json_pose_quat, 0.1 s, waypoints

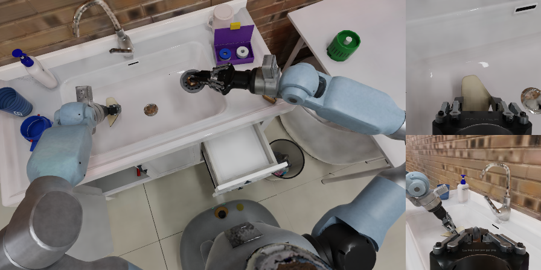R 560 -30 737, 55 78 -29, 82 -58 1, 13. L 682 279 495, 48 -15 -86, -29 -96 0, 48. Camera 201 73 1339, 28 -10 -95, -34 -94 0
{"right": {"position": [0.560, -0.030, 0.737], "rotation": [0.269, -0.712, -0.373, -0.530], "gripper": 0.013}, "left": {"position": [0.682, 0.279, 0.495], "rotation": [0.038, 0.954, -0.144, 0.259], "gripper": 0.048}}

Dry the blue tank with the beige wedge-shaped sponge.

{"right": {"position": [0.561, -0.031, 0.736], "rotation": [0.271, -0.714, -0.372, -0.528], "gripper": 0.000}, "left": {"position": [0.678, 0.323, 0.575], "rotation": [0.066, 0.926, -0.174, 0.327], "gripper": 0.005}}
